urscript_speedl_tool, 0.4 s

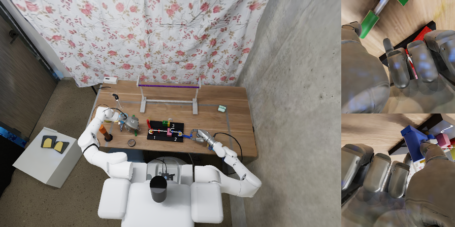R 168 1354 589, -70 71 6, -9 0 -100, 17, tips -58 -148 234, -56 -175 235, -29 -143 139, -8 -144 135, 11 -149 126. L -293 1367 645, -4 99 17, 98 0 21, 42, tips -68 141 222, -67 194 223, -33 154 124, -12 156 120, 8 162 113. Camera 1420, 0 86 51, 100 0 0

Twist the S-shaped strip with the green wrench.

speedl(in_tool([-0.012, -0.132, 0.012, 0.00, 0.00, 0.00]), a=5) # right
rq_move(255) # right
set_thumb([0.000, 0.000, 0.000]) # right
set_index([0.000, 0.000, 0.000]) # right
set_middle([0.000, 0.000, 0.000]) # right
set_ring([0.000, 0.000, 0.000]) # right
set_little([0.000, 0.000, 0.000]) # right
speedl(in_tool([0.000, 0.000, 0.000, 0.00, 0.00, 0.00]), a=5) # left
rq_move(133) # left
set_thumb([0.000, 0.000, 0.000]) # left
set_index([0.000, 0.000, 0.000]) # left
set_middle([0.000, 0.000, 0.000]) # left
set_ring([0.000, 0.000, 0.000]) # left
set_little([0.000, 0.000, 0.000]) # left
